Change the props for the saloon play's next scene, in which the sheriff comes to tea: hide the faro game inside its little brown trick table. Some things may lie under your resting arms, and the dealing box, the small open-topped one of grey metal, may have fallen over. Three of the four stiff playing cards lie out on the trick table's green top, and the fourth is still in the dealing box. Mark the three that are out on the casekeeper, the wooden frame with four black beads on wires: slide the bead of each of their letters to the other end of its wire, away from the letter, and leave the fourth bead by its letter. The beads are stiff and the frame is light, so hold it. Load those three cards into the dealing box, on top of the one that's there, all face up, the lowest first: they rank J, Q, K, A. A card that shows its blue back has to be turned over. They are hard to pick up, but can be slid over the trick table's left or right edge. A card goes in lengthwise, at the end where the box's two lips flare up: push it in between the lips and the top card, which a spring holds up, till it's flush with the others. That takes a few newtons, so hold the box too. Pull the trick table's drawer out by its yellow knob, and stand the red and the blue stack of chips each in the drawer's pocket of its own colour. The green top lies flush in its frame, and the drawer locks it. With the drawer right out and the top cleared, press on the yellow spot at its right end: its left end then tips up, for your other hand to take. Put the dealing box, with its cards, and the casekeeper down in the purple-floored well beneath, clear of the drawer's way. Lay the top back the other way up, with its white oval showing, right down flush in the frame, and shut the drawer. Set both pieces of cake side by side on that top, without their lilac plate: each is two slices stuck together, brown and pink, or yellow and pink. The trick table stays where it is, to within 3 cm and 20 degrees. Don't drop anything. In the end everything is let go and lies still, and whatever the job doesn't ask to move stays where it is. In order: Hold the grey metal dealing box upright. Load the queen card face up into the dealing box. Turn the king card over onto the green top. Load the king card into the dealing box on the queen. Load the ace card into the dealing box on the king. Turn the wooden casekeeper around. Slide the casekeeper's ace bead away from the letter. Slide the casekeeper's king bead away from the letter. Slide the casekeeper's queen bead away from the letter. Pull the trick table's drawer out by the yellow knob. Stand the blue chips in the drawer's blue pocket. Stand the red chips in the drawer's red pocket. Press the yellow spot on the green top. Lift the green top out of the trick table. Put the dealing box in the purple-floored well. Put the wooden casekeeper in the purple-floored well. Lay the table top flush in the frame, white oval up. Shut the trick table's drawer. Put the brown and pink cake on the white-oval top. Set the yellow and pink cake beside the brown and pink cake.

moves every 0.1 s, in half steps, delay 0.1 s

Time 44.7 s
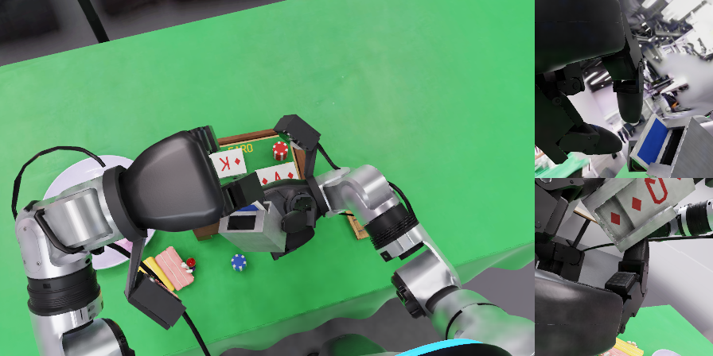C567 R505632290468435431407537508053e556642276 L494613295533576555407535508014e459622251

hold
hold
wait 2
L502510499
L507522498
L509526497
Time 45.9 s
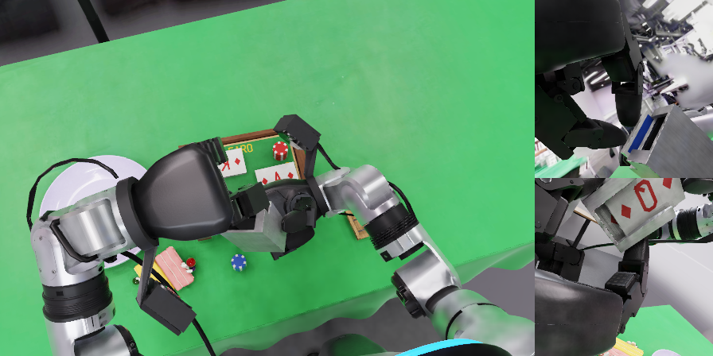C567 R505632290468435431407537508053e556642276 L496617294534576555407536507007e461627250

L505520497
L505520497
L502514499
L502508499e496500493
L501508498e493498494
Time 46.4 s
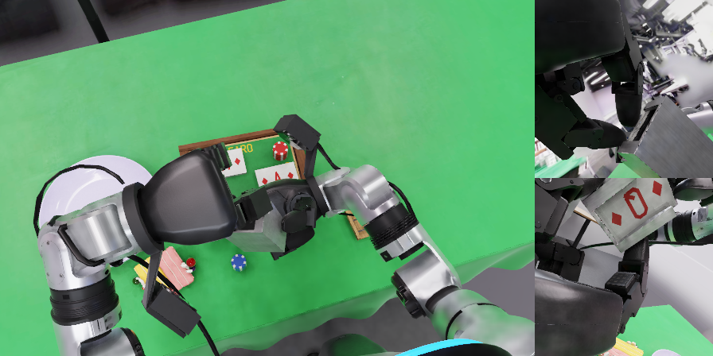C567 R505632290468435431407537508053e556642276 L497619294534576556407536507007e462629249

L502508499
L502508499
L501508498
L501506498
L501506498
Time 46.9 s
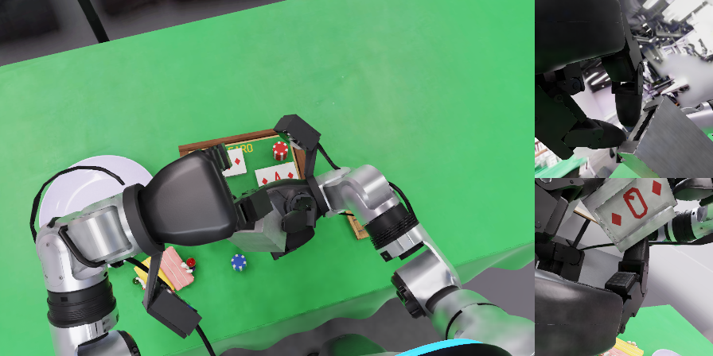C567 R505632290468435431407537508053e556642276 L497619294534576556407536507007e461628248

L500506500
L500506500
L500504500
hold
hold
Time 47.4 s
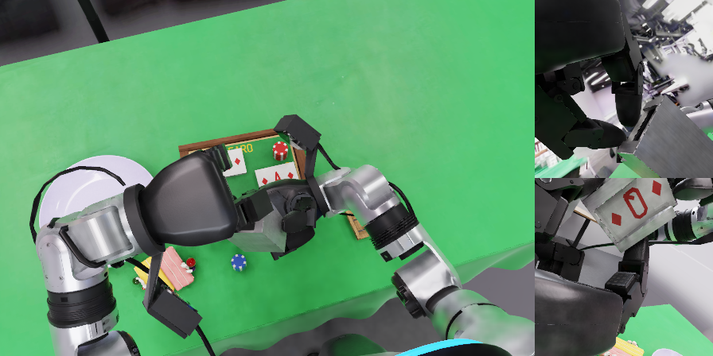C567 R505632290468435431408537508053e556642276 L497619294533576556407536507007e461628248

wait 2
R505502504512506495490 L495478496
R512506508524512488490 L489454495
R517508511534516483490 L491460502493492494500
R519518514538518478490 L498470512489482482500
R519520512536518477490 L501496523484472478500
R519520512535520479490 L502510528481468480500
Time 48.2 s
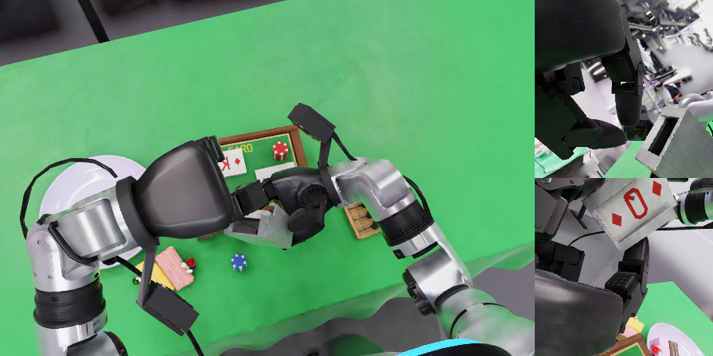C567 R507632291458453422412542522053e560642276 L495617294530580552406535499007e459626248

R521520515535520479490 L503518532480464482500
R520520516538520478490 L500520535480462482500
R522520517538520478490 L500522535480462482500
R522520517538522478490 L498522535480462484500
R522520517537522480490 L498522535480462484500
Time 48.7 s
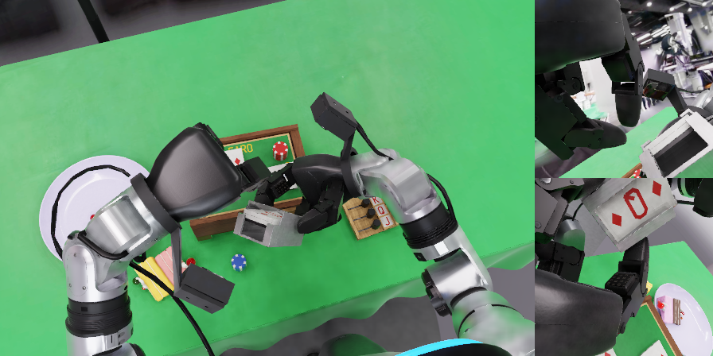C567 R511635293444481419422544544053e566641275 L497625300528585544415543469007e463633246

R522518517537522480490 L498522535480462484500
R521520519538522478490 L498524535480462484500
R523518520538522478490 L498524535480462484500
R523520520538522478490 L498524535480462484500
R523520520538522478490 L498524535479462485500
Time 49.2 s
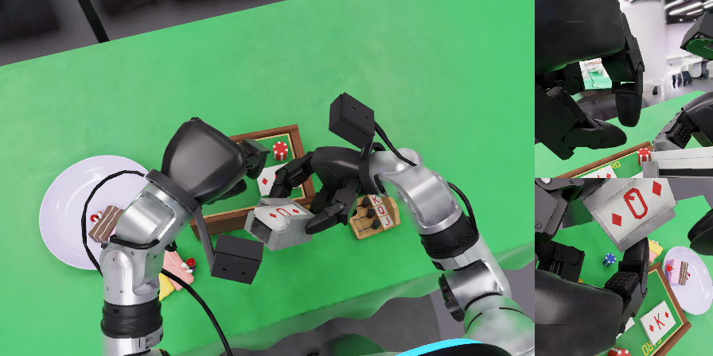C567 R515638295434511426434539564053e571641273 L497633307527590534432543441007e470638246

R525520522540522479490 L498526535479462485505
R525518522540522479490 L495528536479462485505
R525518520540524479490 L495530536479460485500
R525518520540524479490 L495530536479460485500
R525520520540522479490 L496530534479462485500
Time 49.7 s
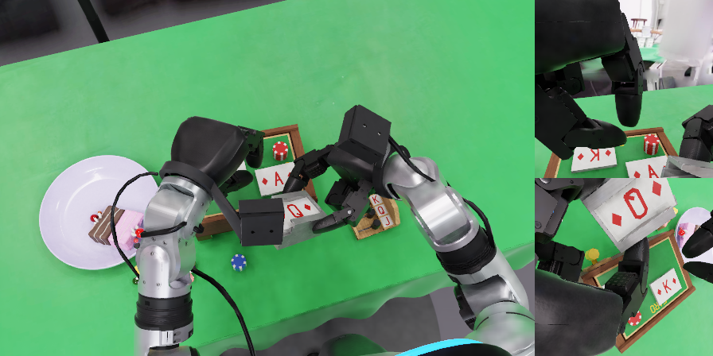C567 R518641297429538441448527581053e575641270 L498641313529593524455536418007e477641247

R527520523540522477490 L496530534479462485500
R525520520540522477490 L498526535479462487500
R527518521540524477490 L497526537479462487500
R527518521540524479490 L495526536479462487500
R527518523542522479490 L495528536481462488500
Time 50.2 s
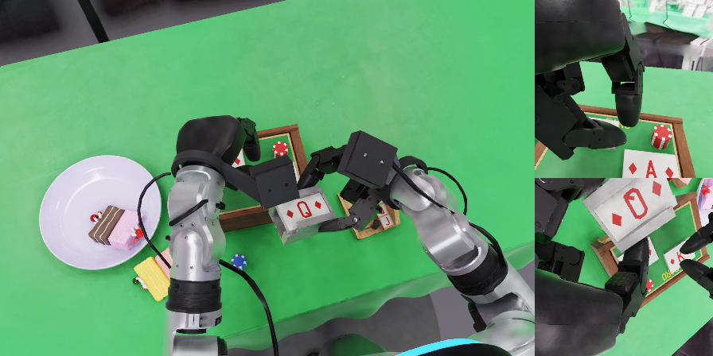C567 R522645299430561464461510592053e579642267 L498650320534593513481520404007e484641251

R521512519530516484490 L496524534483464489500
R515506513517510491490 L495520532486468492500
R512504510508508494490 L494514527490472493500
R512504510506508495490 L494504519495482496500
R512504510506506495490 L495498517499486498505
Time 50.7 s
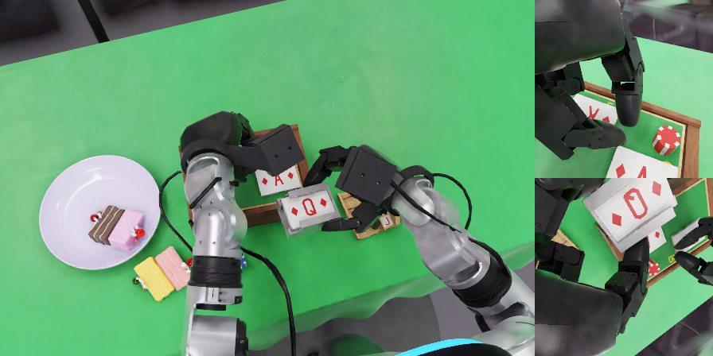C567 R523647300432569476467500594053e581642264 L499658325540592506504505400007e489638256

R512504510506506495490 L497496518499486498505
R508504507503506497490 L501496519499486498500
R507502506 L501498519499486498500
R505502504 L499498518498486499500
L499496518499486498500
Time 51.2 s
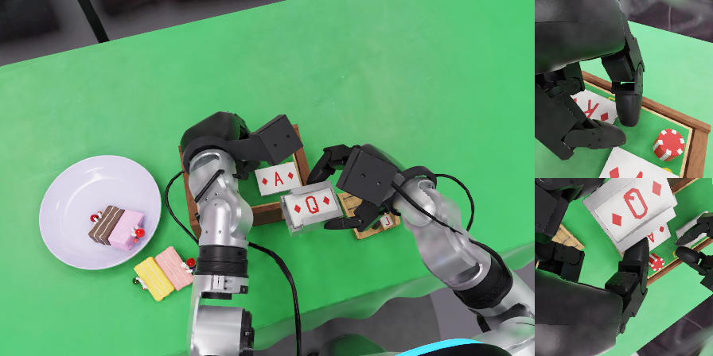C567 R524647301433571479469499595053e581642264 L498661326542591504513499401007e491636258

L500490515502490499500
L500486513504494501500
L501482511506498502500
L501482511506498502500
L501482511508500502500
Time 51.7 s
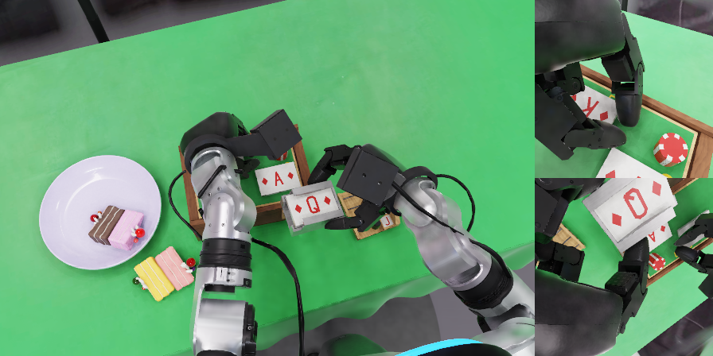C567 R525648302433571479470499595053e581642264 L498662327543590503517495402007e492634260

L501482511508500502500
L502484509506500502500
L500488506
L501492504
hold
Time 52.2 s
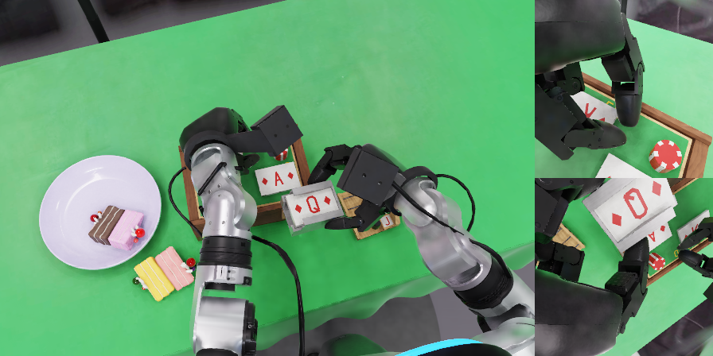C567 R525647302433571479470499595053e581642264 L498660328542591506518498402007e492634260

hold
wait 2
L502508499
L503516497
L503522497
L504524495
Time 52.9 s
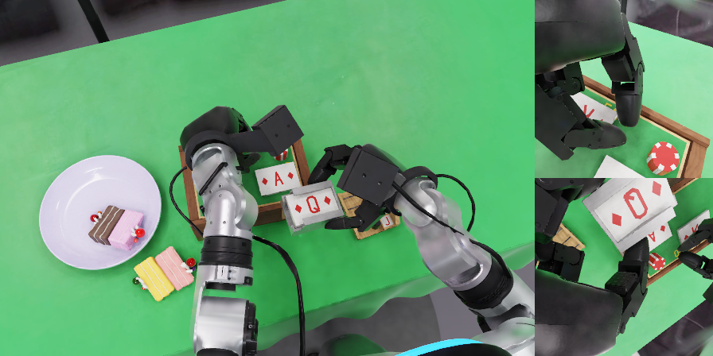C567 R525647302433571479470499595053e581642264 L498661329542591507518500402007e492634260

L504522495
L501524496
L501524496
L501518496
L501510498
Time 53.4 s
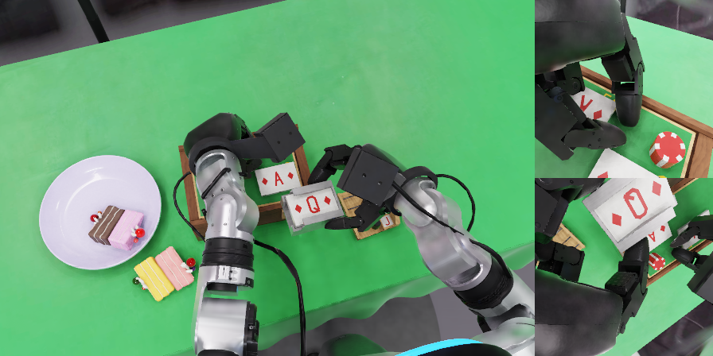C567 R525647302433571479470499595053e581642264 L499664329541591507517499402007e492634260

L501506496
L499506496
L501504498
L501504498
L499504498
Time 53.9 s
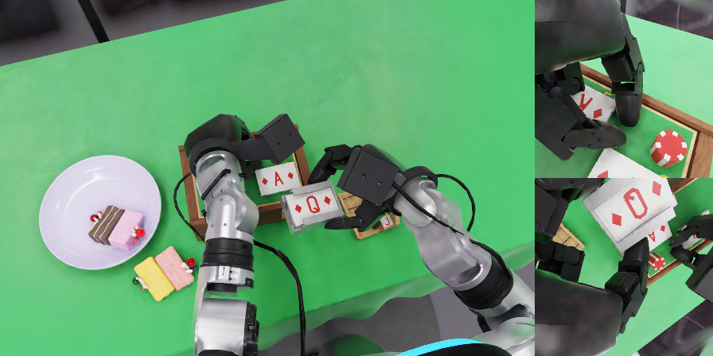C567 R525647302433571480470499595053e581642264 L499665328541591507517499401007e492634260

L501504498
L501504498
L499504498
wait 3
L501500498
hold
L485500493
L470500489
L465500485
L455500484
L455500482
L455500482
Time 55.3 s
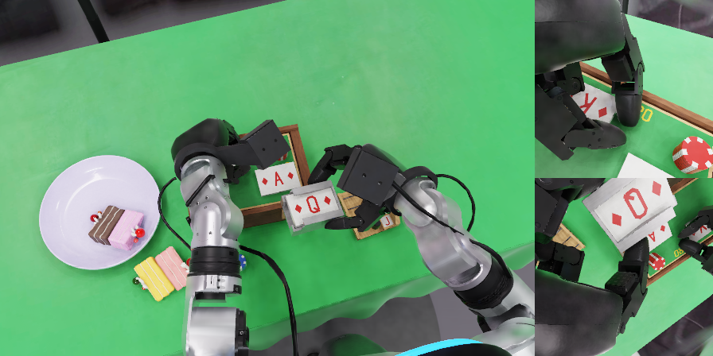C567 R525647302433571480470499595053e581642264 L493665326542591506516499401007e489636258

L457500483
L457498483
L467498486
L472500489
L483500495
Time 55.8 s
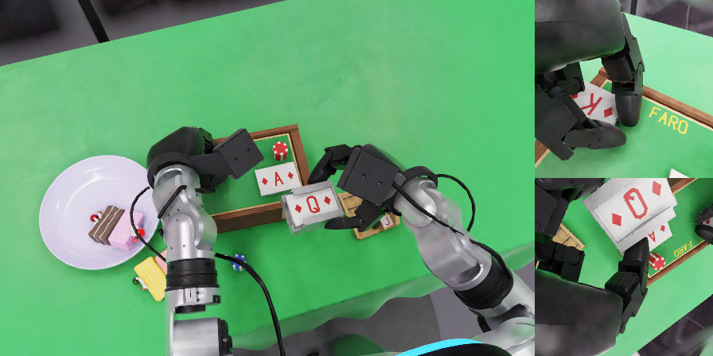C567 R525647302433571480470499595053e581642264 L485665323542591505516499401007e485638255

L489500497
L492500498
L492500498
L496492499
L500486500
L499474502
